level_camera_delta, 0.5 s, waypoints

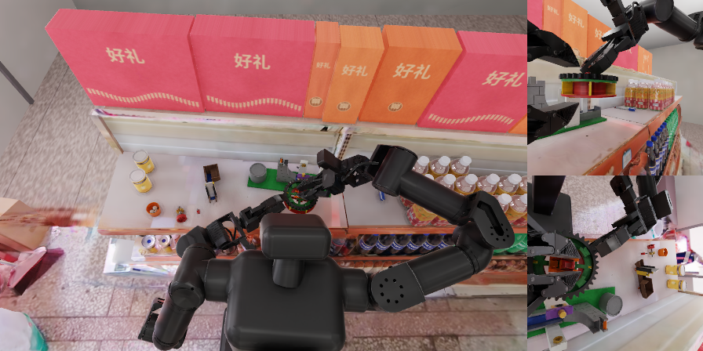R 139 928 509, -67 74 8, 12 1 99, 22. L 77 963 487, 86 -1 51, 1 100 0, 60. Camera 1088, 1 85 53, 100 -1 0

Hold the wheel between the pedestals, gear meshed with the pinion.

R500500500500500500488 L504500504500500500471
